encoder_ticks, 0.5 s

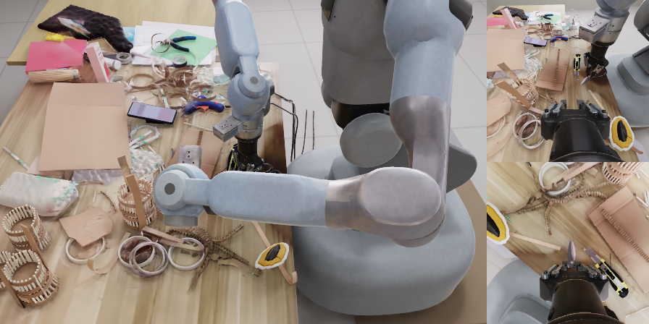R joints 12 78 -85 98 142 -26 63, 286 49 57, 0 1 -100, 57 -82 -1, 18. L joints 24 -31 21 -88 -15 3 72, 400 191 161, -10 -61 -78, -99 16 0, 27. Camera 371 918 973, -6 -72 -69, -100 9 0
2186,2938,1081,3167,3659,1756,2765,18,2318,1696,2288,1042,1876,2087,2863,27

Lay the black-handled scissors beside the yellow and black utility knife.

2168,2826,1086,3243,3682,1898,2791,0,2318,1696,2288,1042,1876,2087,2863,28
